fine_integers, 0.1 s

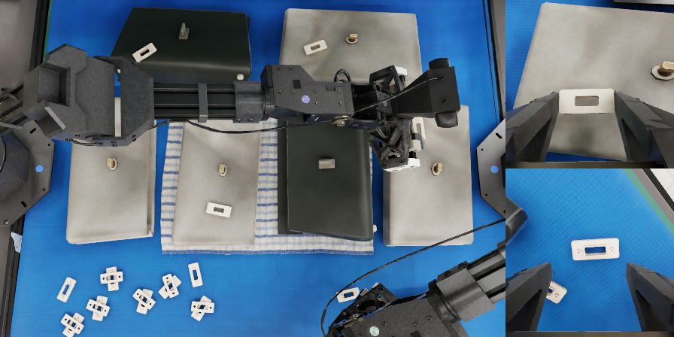R -260 -141 41, -9 -14 -99, -76 65 -2, 52. L 61 -248 88, 6 -74 -67, -100 -8 -1, 38. Camera -159 12 778, 21 1 -98, 1 -100 -1
-25960,-14096,4076,12425,-27243,1335,5245,6119,-24802,8836,18027,-16804,8066,3799

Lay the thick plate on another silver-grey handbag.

-26283,-14471,4156,12720,-27073,1450,5268,6010,-24918,9816,17870,-16738,8143,2682
